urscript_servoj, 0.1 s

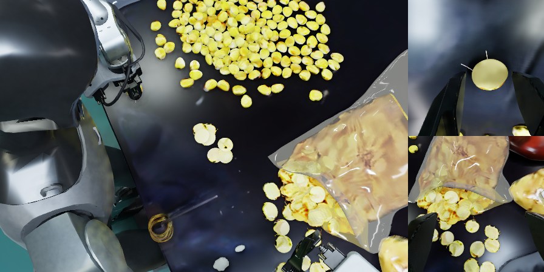R joints -31 -46 -30 -22 -10 77 79, 312 -269 182, 74 32 -59, 40 -92 0, 82. L joints -68 100 -95 -43 42 -19 -50, 117 195 20, 0 0 -100, -13 99 0, 42. Camera 134 -186 704, 12 30 -95, 92 -38 0
servoj([-0.5387, -0.8028, -0.5247, -0.3823, -0.1723, 1.3375, 1.3743]) # right
rq_move(0) # right
servoj([-1.1886, 1.7417, -1.6656, -0.7548, 0.7255, -0.3288, -0.8732]) # left
rq_move(123) # left

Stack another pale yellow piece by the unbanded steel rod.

servoj([-1.1874, 1.7383, -1.6656, -0.7618, 0.7315, -0.3207, -0.8753]) # left
rq_move(109) # left
